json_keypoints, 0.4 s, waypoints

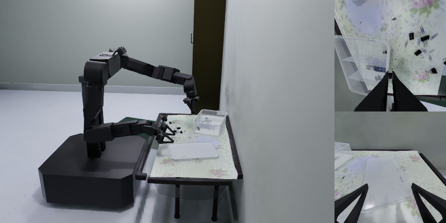R 438 -217 105, 93 1 -37, 2 -100 1, 99. L 538 159 137, 17 -11 -98, -97 15 -18, 9. Camera 598 -1754 828, -12 93 -34, 99 12 0
{"right": {"points": [326.7, -218.8, 149.0, 437.0, -157.4, 104.1, 439.3, -276.6, 105.2]}, "left": {"points": [517.7, 172.4, 254.7, 524.0, 161.5, 134.5, 551.7, 157.2, 139.7]}}

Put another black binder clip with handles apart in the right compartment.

{"right": {"points": [326.0, -219.3, 146.3, 436.3, -157.9, 101.4, 438.6, -277.1, 102.4]}, "left": {"points": [556.8, 143.0, 253.8, 574.2, 134.4, 134.8, 596.4, 130.1, 140.7]}}
